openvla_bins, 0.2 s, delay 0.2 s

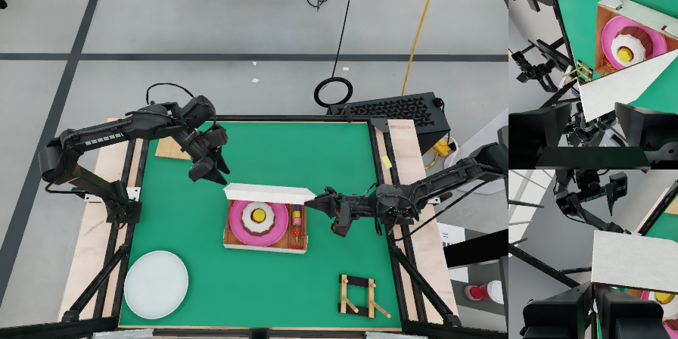R 146 91 805, -100 -5 2, 3 -17 99, 3. L -81 18 811, 64 70 32, 4 -45 89, 57. Camera 1012, -1 -40 -91

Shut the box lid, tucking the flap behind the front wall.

128 128 128 128 128 128 3 137 131 128 128 128 130 184
